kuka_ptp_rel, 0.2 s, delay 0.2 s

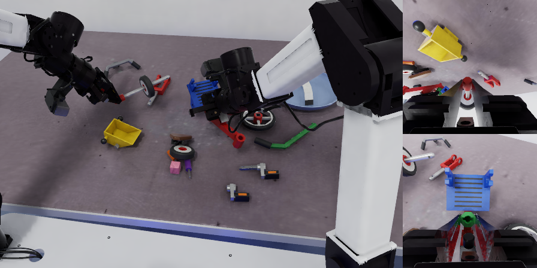R joints 32 106 57 9 -3 -1, 403 -36 54, 60 46 -65, 58 -82 -4, 24. L joints -7 90 57 -26 23 -145, 364 188 85, 39 -45 -80, 74 67 -2, 16. Camera -250 -122 550, 74 13 -66, 17 -99 -1

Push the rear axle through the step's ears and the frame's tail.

R: GRIP(10.3)
L: PTP_REL {A1 1.05, A2 4.38, A3 4.31, A4 -6.93, A5 4.66, A6 0.89}
L: GRIP(0.0)
